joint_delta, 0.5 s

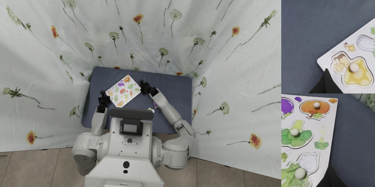R joints -16 -29 45 88 -20 -27 18, 569 -5 16, 48 63 -62, 81 -59 2, 0. L joints -27 12 2 -111 18 31 -10, 447 306 20, 79 9 -61, 11 -99 0, 0. Camera 37 -35 1371, 32 1 -95, 8 -100 2

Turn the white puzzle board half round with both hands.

R642510415607477447340500 L579545469556503526555500
